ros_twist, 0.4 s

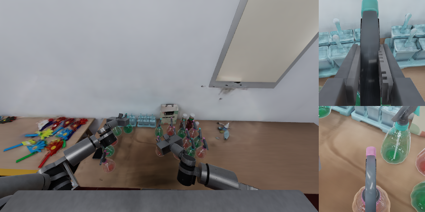R 467 -23 251, 72 38 -58, 46 -89 0, 78. L 667 298 243, 82 -10 -56, -12 -99 -1, 12. Base. Camera 77 0 895, 75 0 -66, 0 -100 0

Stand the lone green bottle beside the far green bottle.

right_twist: {linear: {x: 0.010, y: 0.001, z: -0.025}, angular: {x: 0.00, y: -0.01, z: 0.00}}
right_gripper: {position: 0.053}
left_twist: {linear: {x: 0.009, y: 0.009, z: -0.023}, angular: {x: 0.00, y: 0.01, z: 0.00}}
left_gripper: {position: 0.000}
cmd_vel: {linear: {x: 0.000, y: 0.000}, angular: {z: 0.000}}
